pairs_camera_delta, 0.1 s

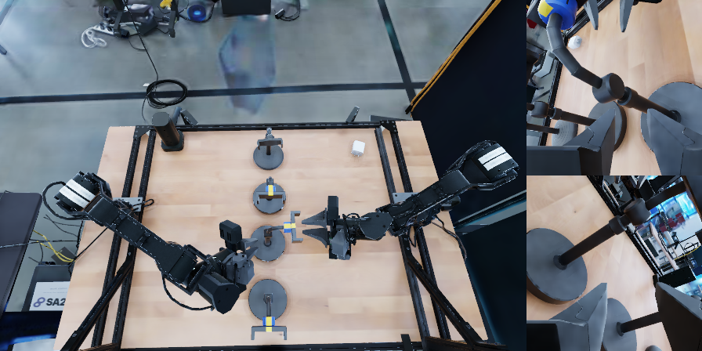R 122 146 803, -97 1 25, -13 -86 -49, 31. L -26 188 760, 70 -25 67, 5 95 30, 21. Camera 923, 0 -42 -91

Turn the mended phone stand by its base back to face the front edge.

R: position x=-5 y=+4 z=+17 rotation rx=-9.0 ry=+3.6 rz=+1.7 grip=-11 | L: position x=-7 y=+11 z=+18 rotation rx=-7.0 ry=+1.8 rz=+0.3 grip=-8
